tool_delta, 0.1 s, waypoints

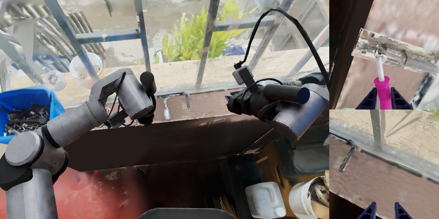R 205 704 348, -35 75 56, 85 0 53, 21. L -88 799 328, -2 98 19, -50 -18 85, 16. Camera 850, -1 92 39, 100 2 0

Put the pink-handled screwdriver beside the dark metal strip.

R500500500501500500501 L478489496496498535497
